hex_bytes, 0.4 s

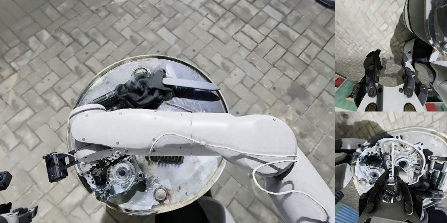R -214 656 64, -26 96 -10, -35 0 94, 13. L -395 632 -90, -15 98 15, 98 12 17, 53. Camera 765, -1 96 29, 100 1 0

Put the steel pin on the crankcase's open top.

6537A76807FE818838D6B800800800800800800909
